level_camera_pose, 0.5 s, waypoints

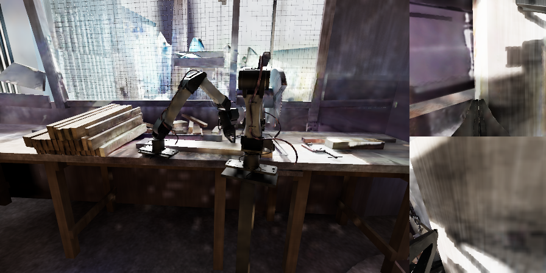R 255 341 955, 15 76 63, -18 65 -74, 90. L 165 327 1059, 31 81 -49, -16 -46 -87, 0. Camera 356, 0 27 96, 100 0 0
R564585489515576563482565426090 L541582515531581451484454413000

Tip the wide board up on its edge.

R566576494518566573485575435090 L539584511527581447486449415000
